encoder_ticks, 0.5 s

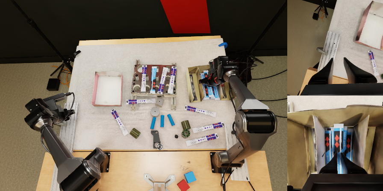R joints 0 102 -66 46 -1 -3, 394 -285 49, 22 3 -97, 6 -100 -1, 8. L joints 45 64 -49 64 8 24, 196 446 151, 30 9 -95, 31 -95 1, 28. Camera -38 -1 955, 38 8 -92, 0 -100 -8
2048,3210,1297,2571,2036,2009,8,2565,2776,1495,2771,2141,2323,28

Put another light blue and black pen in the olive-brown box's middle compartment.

2042,3212,1309,2556,2043,2012,0,2565,2776,1495,2771,2141,2323,29
